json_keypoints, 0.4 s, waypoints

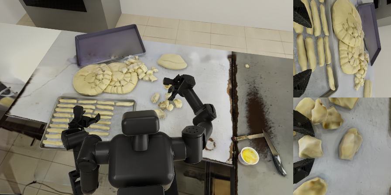R 544 -225 23, 3 33 -94, 100 -10 -1, 54. L 374 337 169, 78 -21 -60, -27 -96 -1, 95. Camera -200 -35 1274, 51 -1 -86, -6 -100 -3
{"right": {"points": [541.3, -265.2, 135.6, 507.8, -221.5, 22.8, 581.1, -228.5, 22.3]}, "left": {"points": [280.9, 362.3, 240.2, 358.4, 281.8, 168.1, 389.4, 392.1, 169.3]}}

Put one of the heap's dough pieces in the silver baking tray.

{"right": {"points": [541.8, -266.2, 186.0, 509.8, -222.3, 73.1, 581.5, -229.3, 73.1]}}
